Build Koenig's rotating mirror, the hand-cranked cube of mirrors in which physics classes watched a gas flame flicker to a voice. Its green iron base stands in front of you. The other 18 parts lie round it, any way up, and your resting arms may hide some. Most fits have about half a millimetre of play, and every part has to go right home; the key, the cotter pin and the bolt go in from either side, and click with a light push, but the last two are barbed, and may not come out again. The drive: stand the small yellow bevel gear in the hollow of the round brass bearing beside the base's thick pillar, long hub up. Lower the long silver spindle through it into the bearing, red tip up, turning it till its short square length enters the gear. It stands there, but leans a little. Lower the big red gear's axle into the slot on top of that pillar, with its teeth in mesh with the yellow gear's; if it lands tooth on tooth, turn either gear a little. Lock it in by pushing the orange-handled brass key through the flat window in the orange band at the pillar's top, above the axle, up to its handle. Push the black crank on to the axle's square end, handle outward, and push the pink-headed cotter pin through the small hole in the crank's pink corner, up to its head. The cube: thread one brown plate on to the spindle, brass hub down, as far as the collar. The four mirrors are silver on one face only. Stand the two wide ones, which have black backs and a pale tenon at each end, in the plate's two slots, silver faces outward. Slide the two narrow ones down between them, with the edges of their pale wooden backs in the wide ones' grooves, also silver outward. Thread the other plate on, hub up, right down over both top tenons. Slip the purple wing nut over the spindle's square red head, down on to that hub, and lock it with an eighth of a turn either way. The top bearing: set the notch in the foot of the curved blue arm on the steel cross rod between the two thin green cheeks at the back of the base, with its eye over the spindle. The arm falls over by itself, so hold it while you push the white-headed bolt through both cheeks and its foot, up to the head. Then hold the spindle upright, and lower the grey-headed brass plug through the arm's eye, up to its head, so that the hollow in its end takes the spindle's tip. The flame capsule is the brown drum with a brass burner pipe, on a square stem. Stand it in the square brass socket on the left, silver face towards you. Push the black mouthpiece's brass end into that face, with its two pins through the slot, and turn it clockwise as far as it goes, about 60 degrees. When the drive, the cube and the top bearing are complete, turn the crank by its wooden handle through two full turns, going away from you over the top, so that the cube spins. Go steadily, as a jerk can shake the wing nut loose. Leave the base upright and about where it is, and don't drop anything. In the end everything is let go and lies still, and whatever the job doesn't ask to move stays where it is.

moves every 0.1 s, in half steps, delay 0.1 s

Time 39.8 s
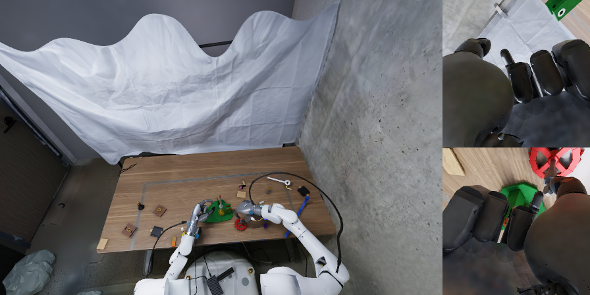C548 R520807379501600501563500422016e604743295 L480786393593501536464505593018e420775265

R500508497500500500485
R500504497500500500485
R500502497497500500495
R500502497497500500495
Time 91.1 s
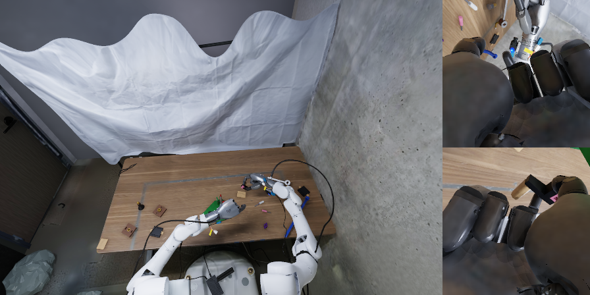C548 R529794428440579485511489401020e588751317 L518772382543568560562430535030e404769289

R509462454487510534490 L509462508501488463500
R508462452485508533490 L509460511502486465500
R508462452485508533490 L510462510502486465500
R508460452488510533490 L515460506502488465500
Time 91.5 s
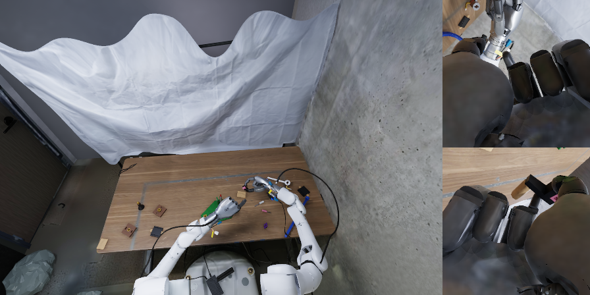C548 R530784420422560483508482402020e592753307 L520763384554553565538416538030e410773281

R508462452487510531490 L515462506502490465500e538512477
R506460454485510533490e519502438 L513464507501490466500e539510481
R507458455487510534490 L513466507502490468500
R508462452487510531490 L511476504501492476500
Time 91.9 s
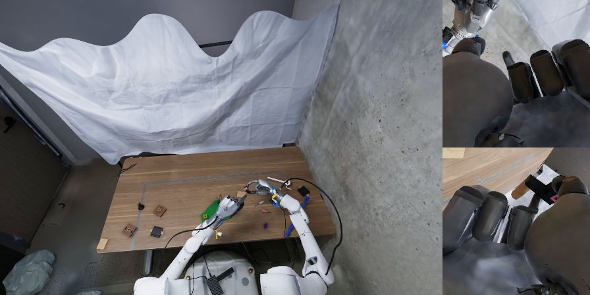C548 R531775412409538484507475403020e595755295 L522755385561538570513408538030e418775277

R505462452485510533490 L507486502500494484500
R505460455487508531490 L503494503501498494500
R504466461489508527490
R504474471492506522490
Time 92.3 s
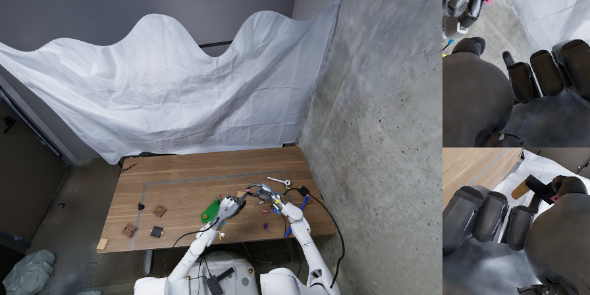C548 R532767404402515488507468406020e596756284 L524752386562531572503407538031e423776275

R503480475494504518490
R504482479494504515490
R503482482494504512490
R501486486495504509490
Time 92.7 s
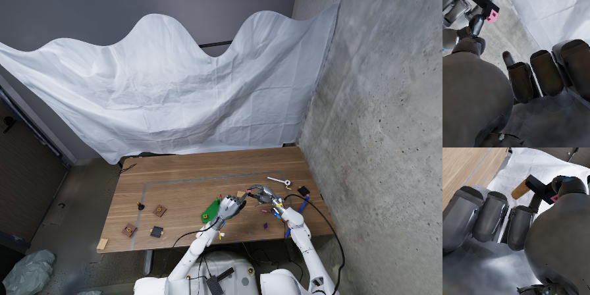C548 R533763399401502490508464407020e596757277 L524752386562531572504407537031e423776275

R501488489496504508490
R501492492498502507490
R502492490498502507490
R502488490496504508490
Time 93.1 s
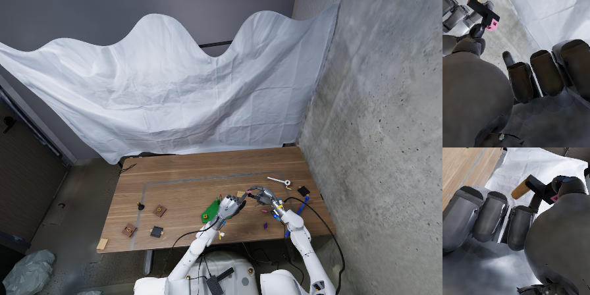C548 R533761397400497492509463408020e596757274 L524752386562531572504407537031e423776275

R502488490496504508490
R502494493
hold
hold
